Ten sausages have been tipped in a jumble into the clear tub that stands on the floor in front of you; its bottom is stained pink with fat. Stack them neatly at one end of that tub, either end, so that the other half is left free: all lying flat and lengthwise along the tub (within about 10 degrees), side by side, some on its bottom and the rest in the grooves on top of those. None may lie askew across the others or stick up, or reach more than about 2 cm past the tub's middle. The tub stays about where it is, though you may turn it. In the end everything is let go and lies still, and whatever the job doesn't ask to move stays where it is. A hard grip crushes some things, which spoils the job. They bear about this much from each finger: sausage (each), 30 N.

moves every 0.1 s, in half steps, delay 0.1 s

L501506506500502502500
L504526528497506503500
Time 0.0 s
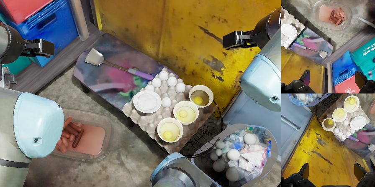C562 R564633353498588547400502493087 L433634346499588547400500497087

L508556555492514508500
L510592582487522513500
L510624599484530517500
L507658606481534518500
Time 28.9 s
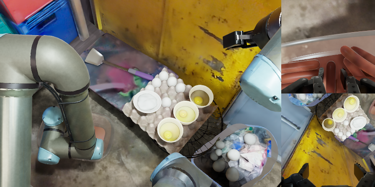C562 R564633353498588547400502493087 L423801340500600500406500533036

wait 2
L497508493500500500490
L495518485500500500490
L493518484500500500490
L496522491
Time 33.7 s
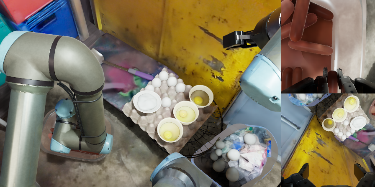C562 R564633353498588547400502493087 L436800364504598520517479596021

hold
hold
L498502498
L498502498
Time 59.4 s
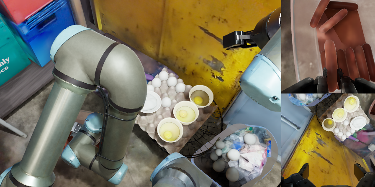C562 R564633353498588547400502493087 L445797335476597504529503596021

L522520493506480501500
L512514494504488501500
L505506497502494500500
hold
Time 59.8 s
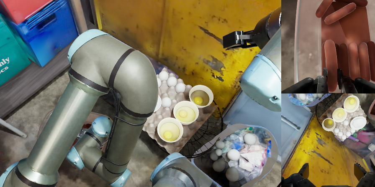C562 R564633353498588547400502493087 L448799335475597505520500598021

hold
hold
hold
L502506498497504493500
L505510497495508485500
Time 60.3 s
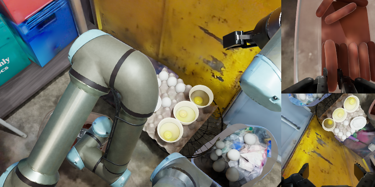C562 R564633353498588547400502493087 L448799335476597505520500598021

L509514496493512478500
L509514496493512478500
L506514499495508487500
L500514500499502496500
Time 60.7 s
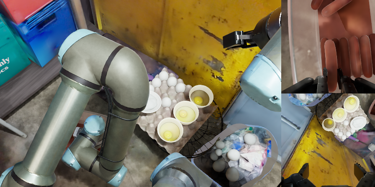C562 R564633353498588547400502493087 L449802334488599502527501596021

L500512500
L498512500
L500506500500500498505
L500504502500500498505
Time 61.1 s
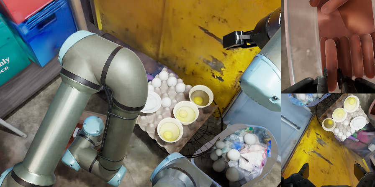C562 R564633353498588547400502493087 L449804334488599502527501596021

L502498500500500500505
L500496500
L502484500
L502474500
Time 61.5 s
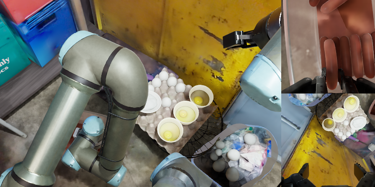C562 R564633353498588547400502493087 L449803334488599502527501596026

L487446501493510511510
L474426504488520524510
L461406510487530530510
L457406509489532528500
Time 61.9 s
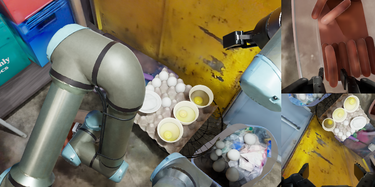C562 R564633353498588547400502493087 L445792334476597498536510593036

L449410509490538524500
L446418510491540521500
L466450507495526511500
L485478503499510504500
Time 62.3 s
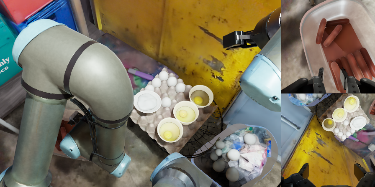C562 R564633353498588547400502493087 L436777336464593500554521582036

hold
hold
hold
L493506503
L477518511498506500500
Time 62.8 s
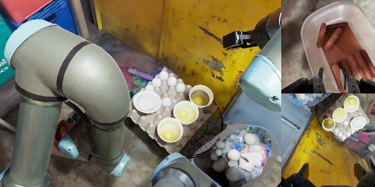C562 R564633353498588547400502493087 L436777336464593501554520582036

L453534524496510499500
L429550533494516499500
L409564533494518499500
L392572523492520500500
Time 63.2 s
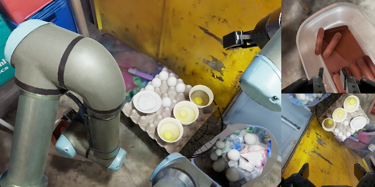C562 R564633353498588547400502493087 L425785341464593501561522576036

L389572512494518501500
L395566501493516503500
L413556495496514501500
L442536493496510501500
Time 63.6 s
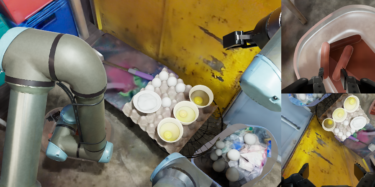C562 R564633353498588547400502493087 L406797342464593501569526568036

L472516496
L492504500
hold
hold
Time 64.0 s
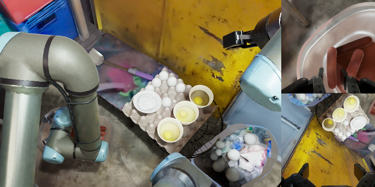C562 R564633353498588547400502493087 L403799342464593501570527566036

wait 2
L492506506500498500495
L485514511498498500495
L485514511498498500495
L487518505
L490524500
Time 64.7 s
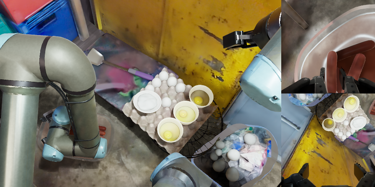C562 R564633353498588547400502493087 L401801343464593500569527567031

L488532499
L492528500
L494520501
L496512501
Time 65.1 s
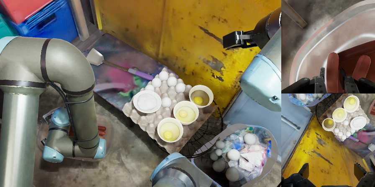C562 R564633353498588547400502493087 L399807343464593500569527567031

L498506500500500500489
L500502502500500500489
L500500500500500500490
hold
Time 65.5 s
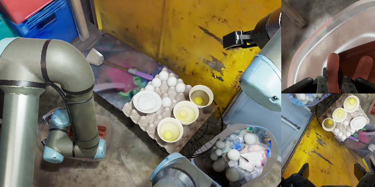C562 R564633353498588547400502493087 L398807343464593499569527567021

L500492500
L500484502
L500460500
L500444502
L527426498489488495500
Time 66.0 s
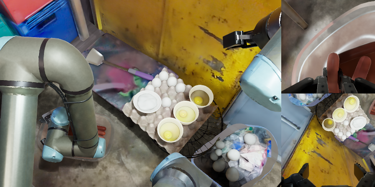C562 R564633353498588547400502493087 L398802343464593499569527567021

L554420498477478493500
L589416498472468489500
L601420498472468489500
L570450499483478494500
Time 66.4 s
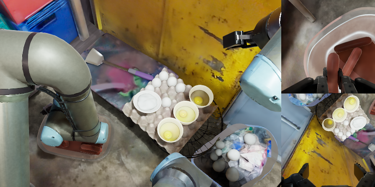C562 R564633353498588547400502493087 L411788342470593479559535572021

L530476503493492496500
hold
hold
hold
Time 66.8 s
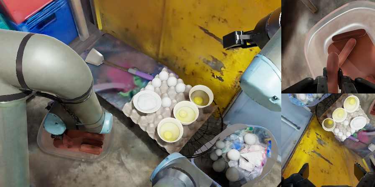C562 R564633353498588547400502493087 L415785342473593475557537573021

hold
L508504500500496500500
L528516502498484498500
L555532502497470497500
L579544504493458496500
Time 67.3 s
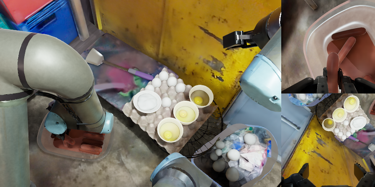C562 R564633353498588547400502493087 L419787342476593472551537578021

L592548500490450498500
L594548501488448497500
L589542498488450499500
L573534496487460501500
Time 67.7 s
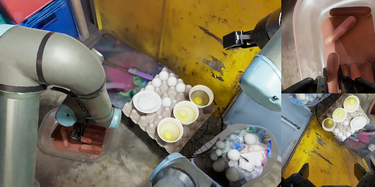C562 R564633353498588547400502493087 L435795342488591460525542587021

L548522497491474502500
L521510499496488501500
L506502499
hold
